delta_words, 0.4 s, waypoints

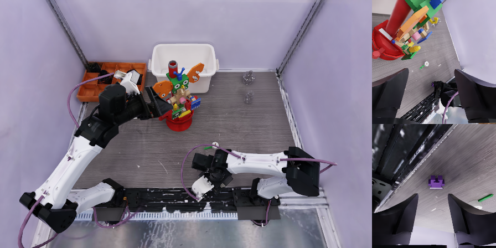R 154 922 262, 3 100 0, -67 2 74, 57. L -88 623 427, 63 34 69, 70 -64 -32, 86. Camera 968, 0 87 49, 100 0 0

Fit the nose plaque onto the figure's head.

R left 7 down 27 away 1 tipleft 1 L open 1
